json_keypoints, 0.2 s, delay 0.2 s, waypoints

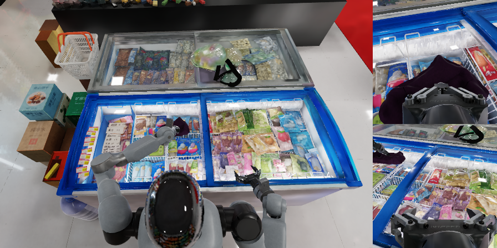R 306 -345 363, 80 21 -57, 27 -96 2, 102. L 655 41 274, 65 -17 -74, -26 -97 -1, 0. Camera -85 -31 1480, 53 0 -85, -3 -100 -2
{"right": {"points": [209.8, -369.9, 430.6, 289.1, -286.0, 361.4, 321.9, -403.2, 364.0]}, "left": {"points": [577.0, 61.3, 363.6, 652.1, 31.7, 274.1, 657.2, 51.0, 274.3]}}

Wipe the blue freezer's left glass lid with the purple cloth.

{"left": {"points": [540.2, 45.7, 359.6, 610.8, 13.6, 267.5, 616.8, 32.6, 267.6]}}
